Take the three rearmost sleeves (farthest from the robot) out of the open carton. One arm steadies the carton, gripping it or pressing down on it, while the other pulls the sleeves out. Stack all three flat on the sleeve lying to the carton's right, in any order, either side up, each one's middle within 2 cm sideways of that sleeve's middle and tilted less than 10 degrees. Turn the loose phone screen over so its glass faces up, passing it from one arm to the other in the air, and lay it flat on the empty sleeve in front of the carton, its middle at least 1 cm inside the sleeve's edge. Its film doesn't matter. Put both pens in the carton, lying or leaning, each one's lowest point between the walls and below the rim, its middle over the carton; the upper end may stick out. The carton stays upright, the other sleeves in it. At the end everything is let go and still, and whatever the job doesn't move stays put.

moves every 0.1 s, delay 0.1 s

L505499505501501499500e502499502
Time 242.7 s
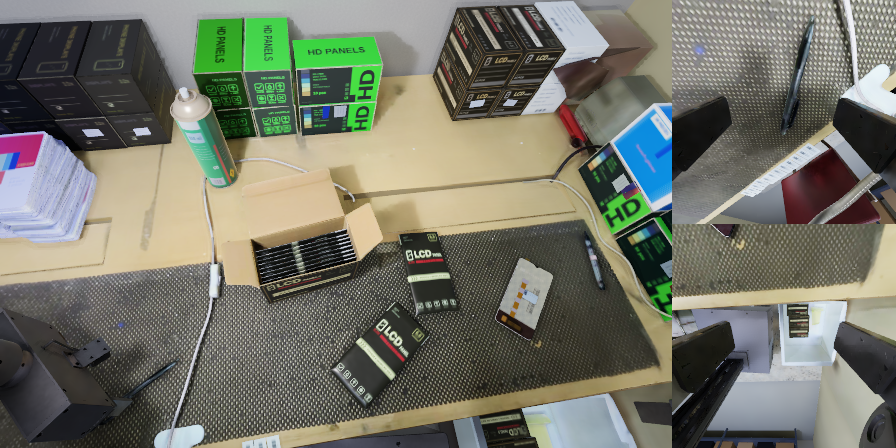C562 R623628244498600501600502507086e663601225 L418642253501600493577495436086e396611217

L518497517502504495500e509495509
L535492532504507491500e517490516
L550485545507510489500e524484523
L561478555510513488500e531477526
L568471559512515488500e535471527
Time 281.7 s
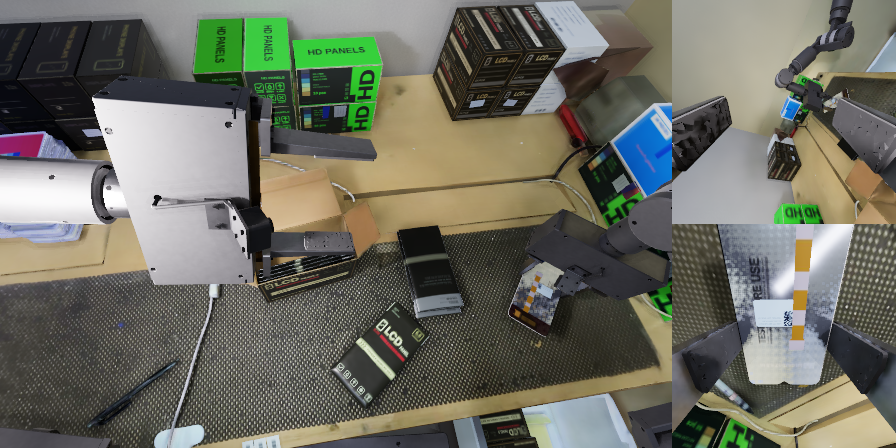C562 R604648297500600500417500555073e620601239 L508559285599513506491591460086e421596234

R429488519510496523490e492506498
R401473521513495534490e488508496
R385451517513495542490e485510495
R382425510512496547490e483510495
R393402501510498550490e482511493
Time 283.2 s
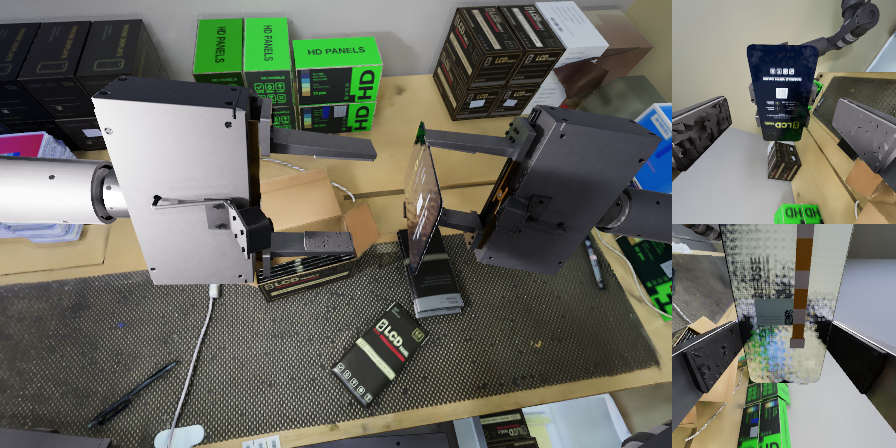C562 R522566297401499517508409540072e605610233 L508559285599513506491591460086e421596234

R495499500
R490499501
R488499500
R488499500e511498503
R489499500e516497504
R490500501
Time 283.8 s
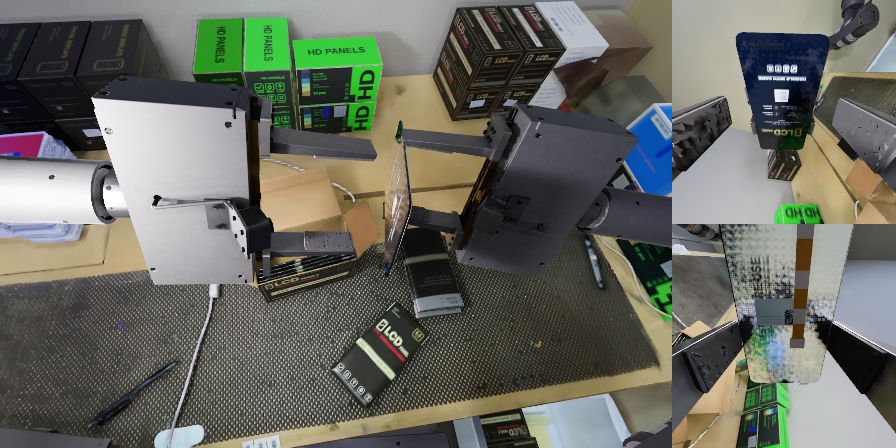C562 R515565296401498516508408539072e605609234 L508559285599513506491591460086e421596234

R489499500
R489498500
R489499500e510495504
R489499500e514494505
R491500501
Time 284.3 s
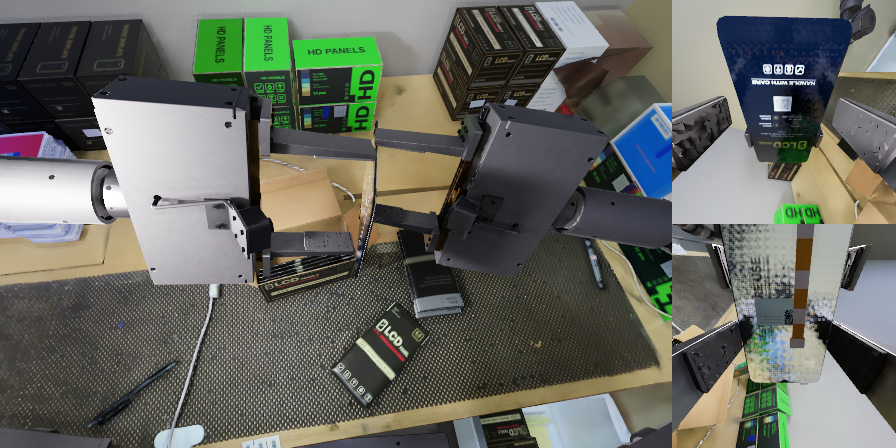C562 R509564296401499516508409540072e607607235 L508559285599513506491591460086e421596234

R491499500
R495499500
R498499500e510496503
R499500500e513496504 L500500499500500500460
L500500499500500500460
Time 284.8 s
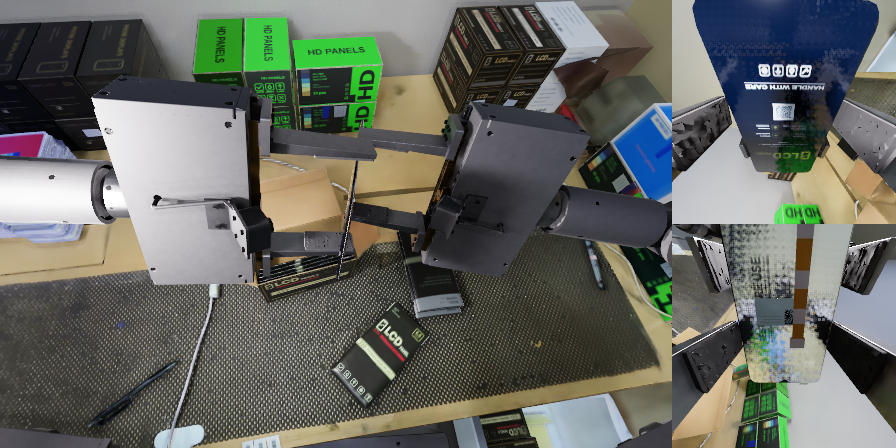C562 R506564296401498516508409540072e609606236 L508559285599513506491591460080e421596234

R500500500500500500515 L500500500500500500460
R500500500500500500515 L500500500500500500460
R500500500500500500507 L500500500500500500460
Re510496503
Re511496503
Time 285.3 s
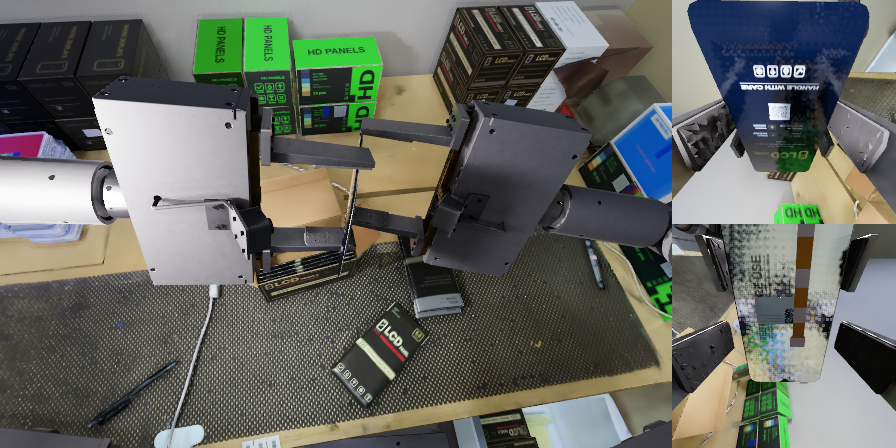C562 R506564296401498516508409540087e610605236 L508559285599513505490591460073e421596234

hold
R504500498
R509501498
R507501499
R506499499
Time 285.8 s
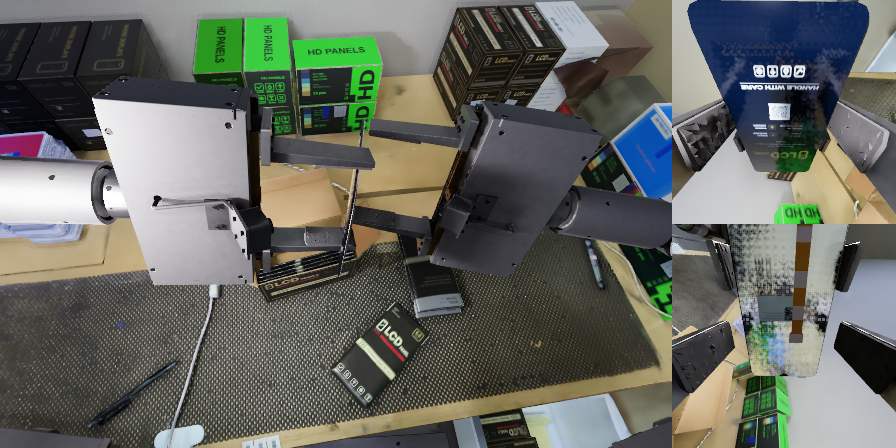C562 R508564296401499517508409540087e614605237 L508559285599513505490591460073e421596234

R507498499
R507499499
R507496498e513496502 L500497500
R507493498e513494503 L500494500
R507492499 L500493499
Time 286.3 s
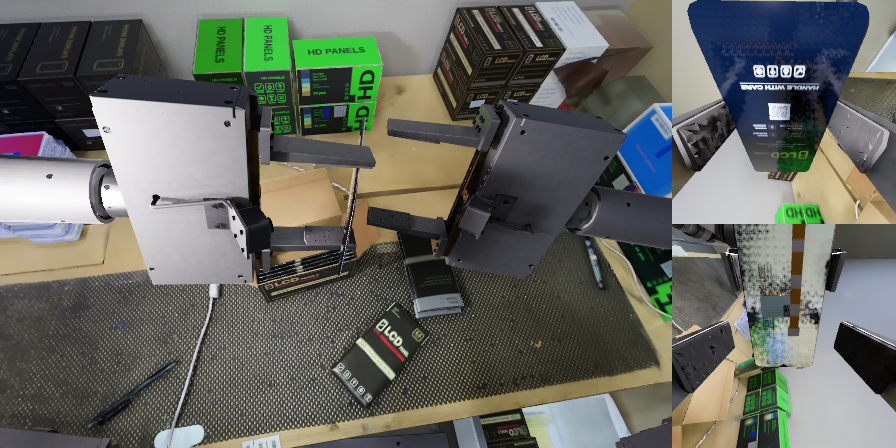C562 R512563295401499517508409540087e617605237 L508558285599513506490591461073e421596234

R507492498 L500494500
R506492498 L500494500
R506492499 L500494500
R503495499 L500496500
hold
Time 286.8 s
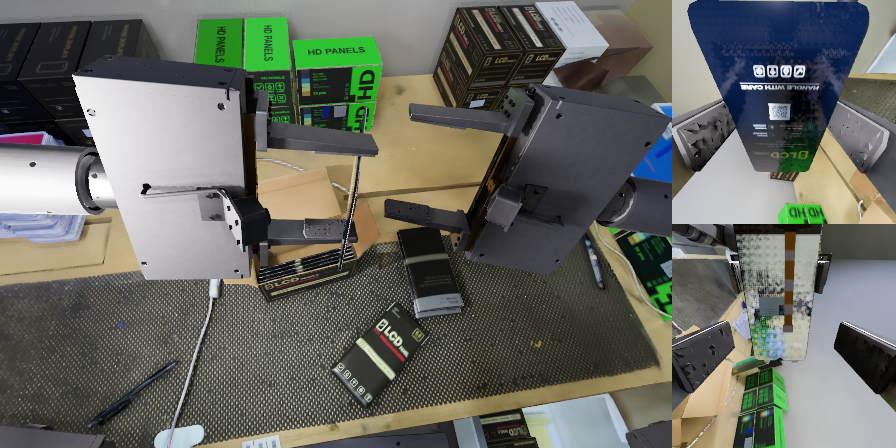C562 R516558295401499517508409540087e619603238 L508555285599513506491591461073e421593235

hold
hold
R502508502501500498500e505499500
R510526510505502491500e508499500
R522549519509504481500e513499500
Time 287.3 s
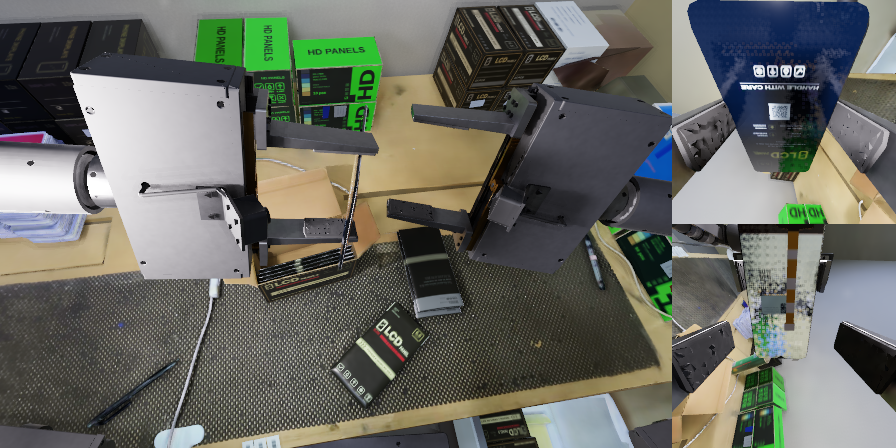C562 R517560296401501517505408538087e621603239 L508555285599513506491591461073e421593235

R537570526512505472500e518499499
R555586529513504466500e522499498
R576596528511503460500e526499497
R597599524508502456500e528498495
R614594514505499455500e529498494
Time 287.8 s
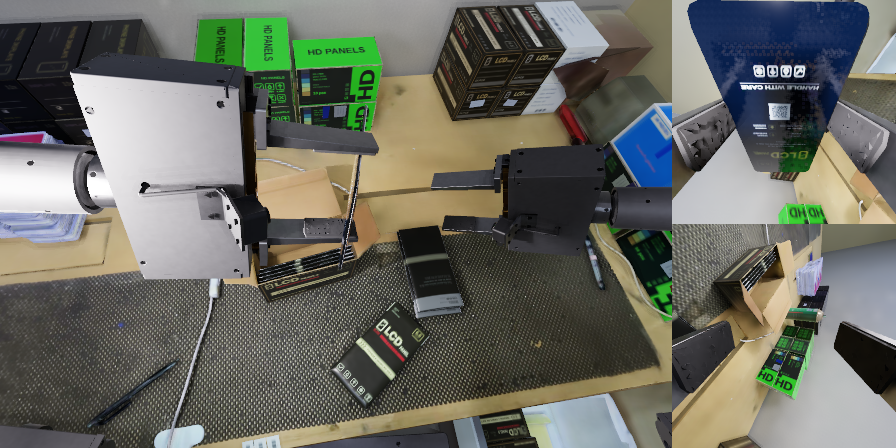C562 R546604311420552529450415515087e631602238 L508555285599513506491591461073e421593235

R626583501500497456500e529498492
R630568488495497459500e528497492
R626552477491497463500e525497492
R613536470489497468500e522497492
R593522468488497475500e518496493
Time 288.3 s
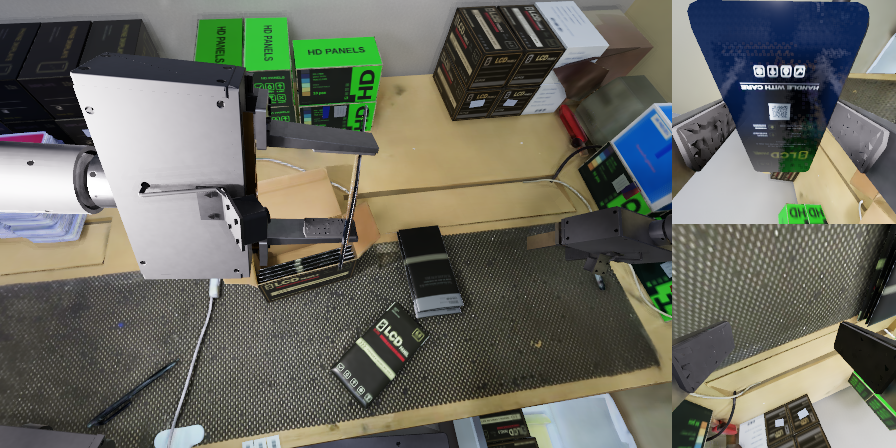C562 R613642309479595523403476509087e645601235 L508555285599513506491591461073e421593235

R569512473490499482500e514497495
R539505483494500490500e508499496
R514501494498500497500e503499498
R502500500
hold
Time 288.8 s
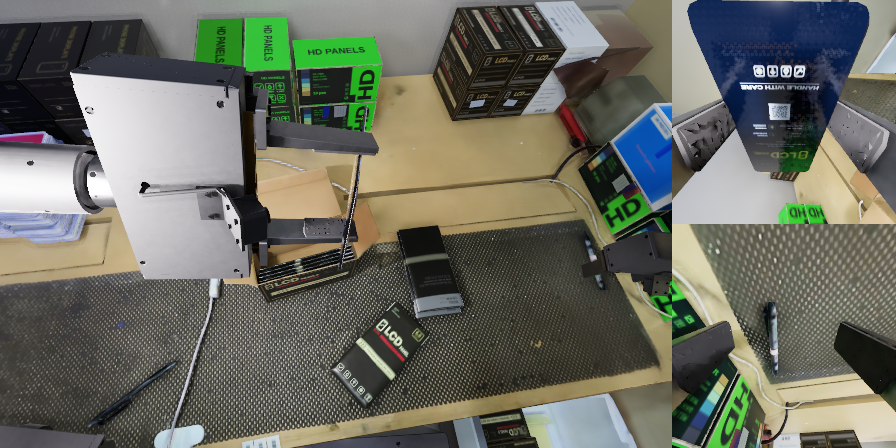C562 R638647301501599512400500509087e650600233 L508555285599513506491591461073e421593235

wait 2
L504507499501501502490e501501500
L513528496504502508490e505502500
L524553492509505516490e511504500
L530575487513508523490e516505500
L530590481517511528490e519507499
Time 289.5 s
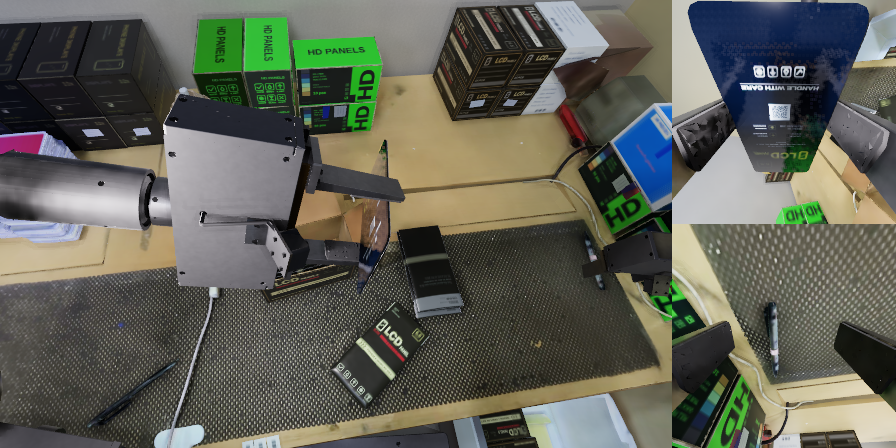C562 R639647301501599512400500509087e650600233 L515571283595530502472591470073e425594235

L525598476520516530490e523508498
L517599473523520532490e526508497
L509593472525523532490e527508496
L502582475525525531490e528507495
L496568479525526529490e528507494
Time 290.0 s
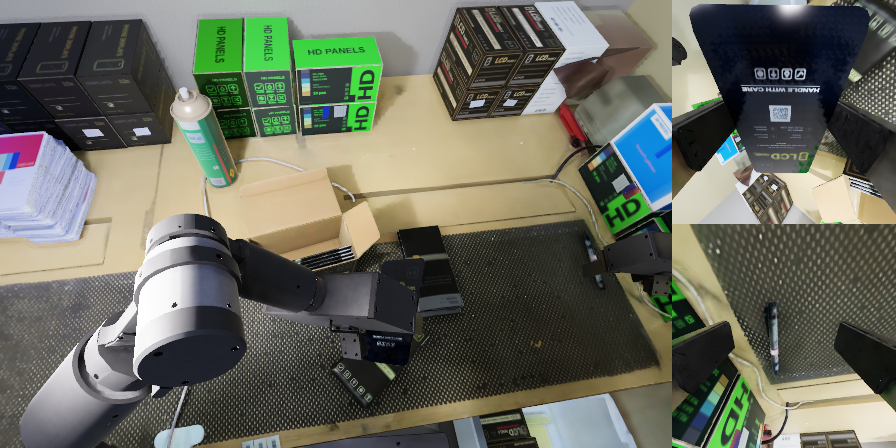C562 R639647301501599512400500509087e651600233 L525623270560580497423559524073e438598234

L494552484523526526490e526506493
L494538490521524522490e523505493
L496524494518520517490e519504493
L498515496513515513490e514503494
L499507498507508507490e509501497
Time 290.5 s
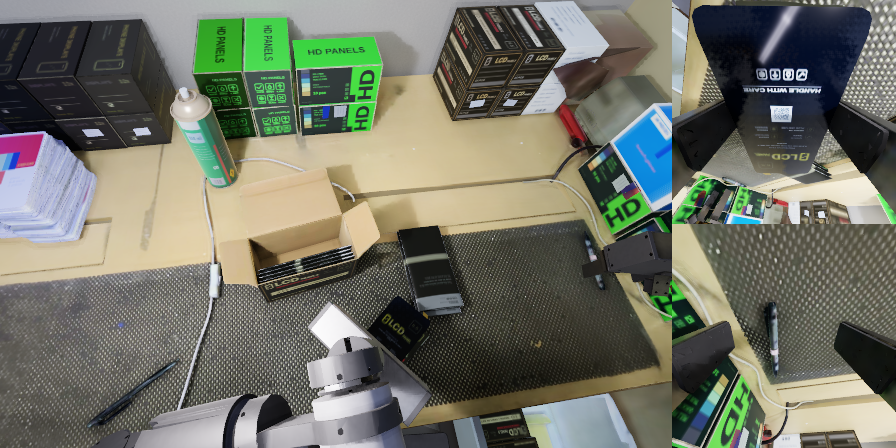C562 R639647301501599512400500509087e651600233 L523645264522597514429506571073e450601231

L500502499502502502490e503501499
hold
hold
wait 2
L499506500
L500511500
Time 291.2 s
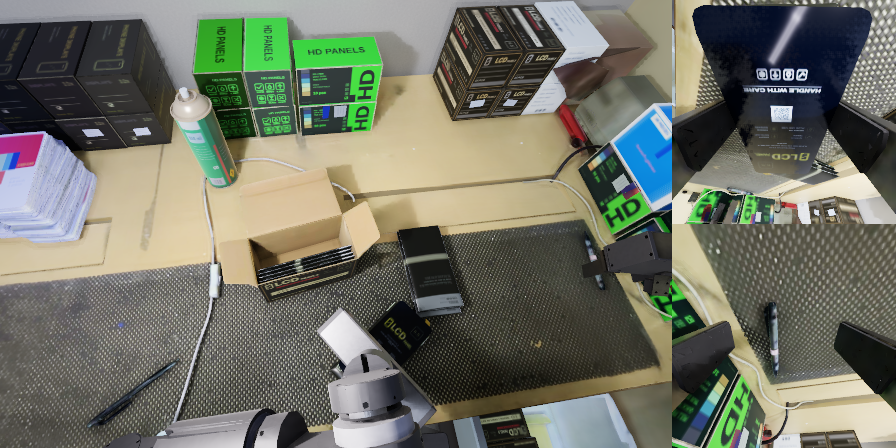C562 R639647301501599512400500509087e651600233 L523647263518597516433500574073e452601231

L500512500
L500511500
L500510500
L500509500
L500508500
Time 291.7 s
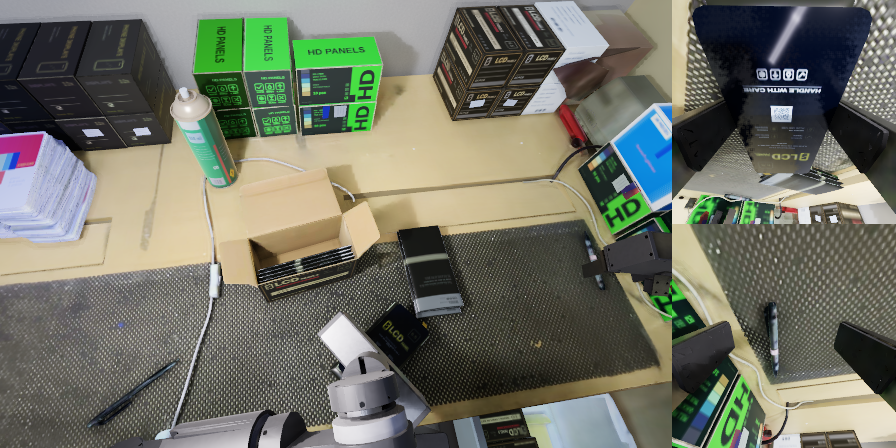C562 R639647301501599512400500509087e651600233 L523652263518597516433500574073e451604230

L500508500
L500505500500501500515
L500501500500501500515
L500500500500500500508
hold
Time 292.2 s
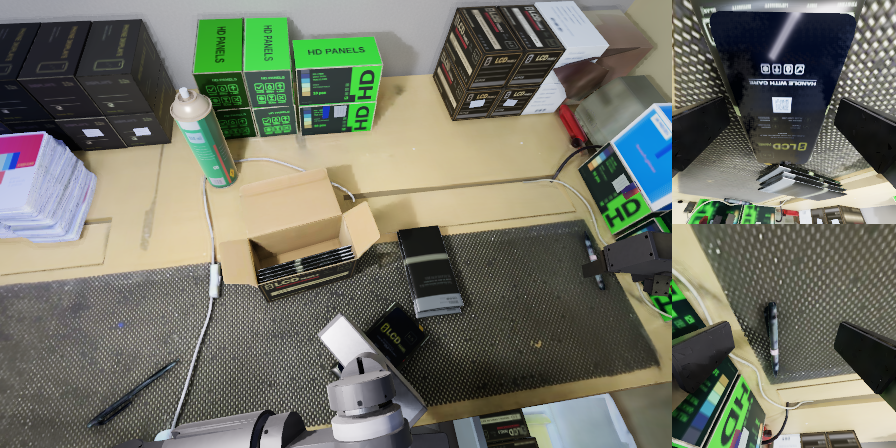C562 R639647301501599512400500509087e651600233 L523655263519597516433500574089e450605229

L500496500
L500491500
L500489500
L501489500
L500489500
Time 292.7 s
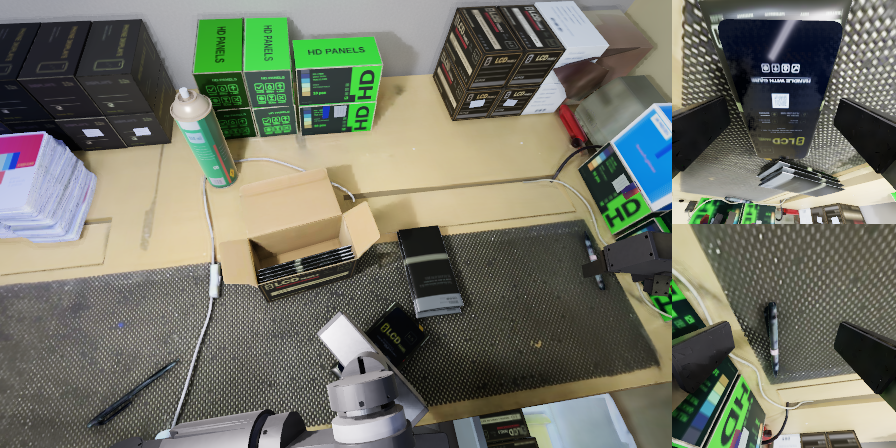C562 R639647301501599512400500509087e651600233 L523652263518597516433500575088e451604230

L500489500
L500490500
L500490500
L500494500
hold
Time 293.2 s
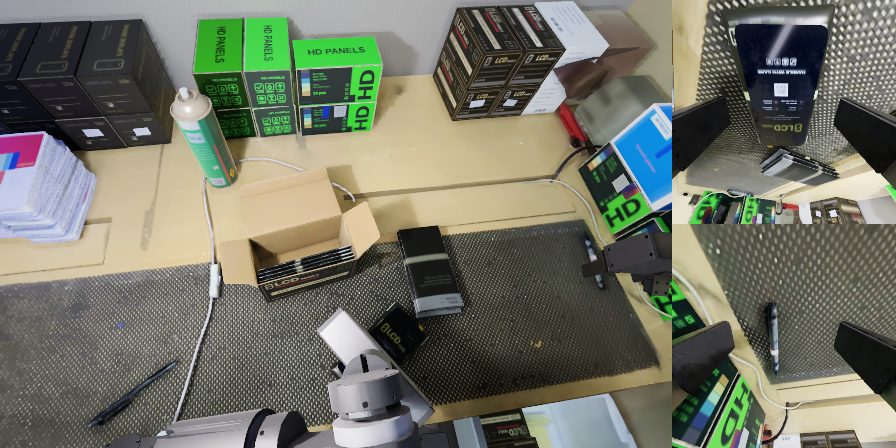C562 R639647301501599512400500509087e651600233 L523647263518597516433500575088e451601231

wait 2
L500500501e500500500
L497501501500497500500e498500501
L494501501499494499500e495500502
L491500503498492499500e493500502
L489500503497489499500e492500503
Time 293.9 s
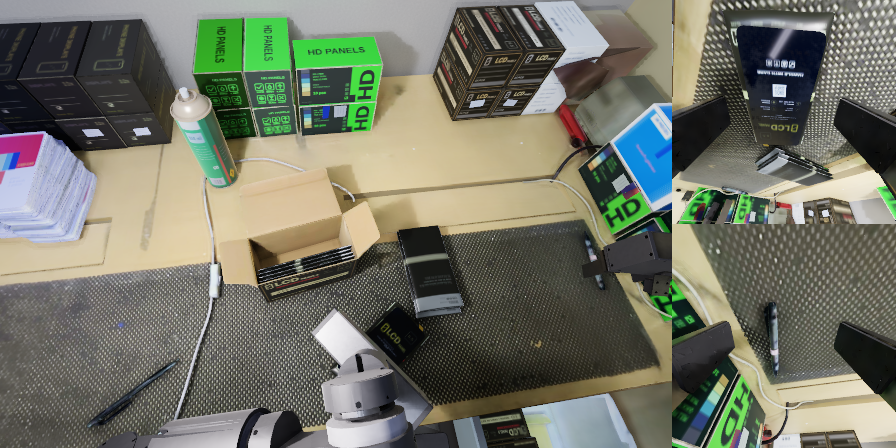C562 R639647301501599512400500509087e651600233 L521647263518597516429501570088e450601231

L486501504497487499500e489500503
L484501505497485498500e486500504
L482500505496483498500e484500504
L479500505496482498500e483499504
L477499505496480498500e481499504
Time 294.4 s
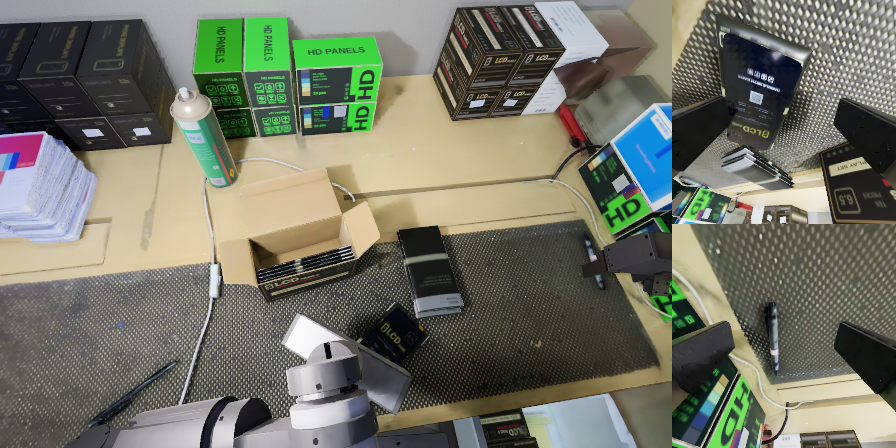C562 R639647301501599512400500509087e651600233 L513647265517597515412508546088e443601233

L476499504495479498500e480498504
L475499504495478498500e479498504
L473498505496476498500e478497503
L473497504496476498500e476496503
L472496503496476498500e476496502
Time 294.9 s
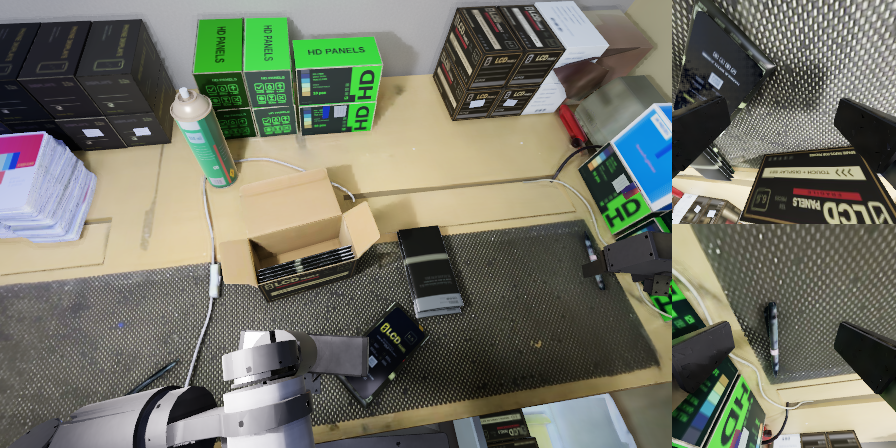C562 R639647301501599512400500509087e651600233 L499646266515598514401515503088e431600234

L471495503496475498500e476496502
L471495502496474498500e476494501
L471495501496475498500e475494500
L471494500496475498500e476494499
L472493500496475498500e476493499
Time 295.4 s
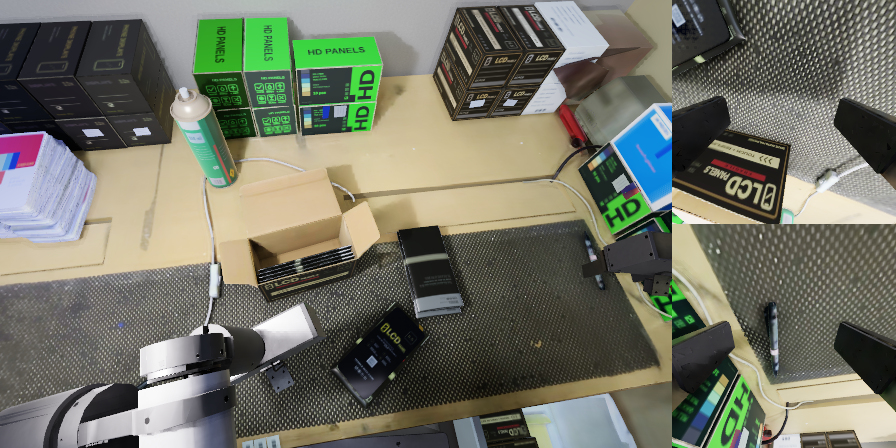C562 R639647301501599512400500509087e651600233 L484643266513598513413518454088e418598234

L473493499497476499500e477492498
L473493498497477499500e478493497
L474493498497478498500e478493496
L476493497498478499500e479493496
L478494497498480499500e481492496
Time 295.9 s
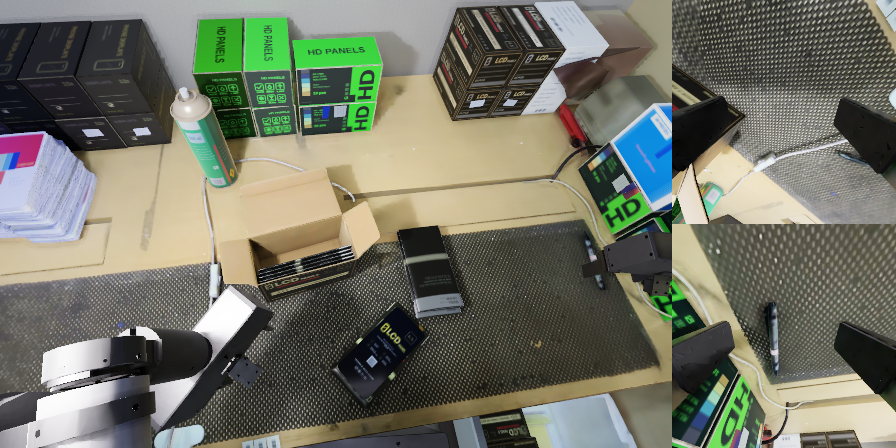C562 R639647301501599512400500509087e651600233 L469639265511599513444517419088e406594232

L479494497498482499500e482493496
L481494496498483499500e484494496
L483495496499485499500e486494496
L485495497499487500500e488495496
L488496498499489500500e491495497
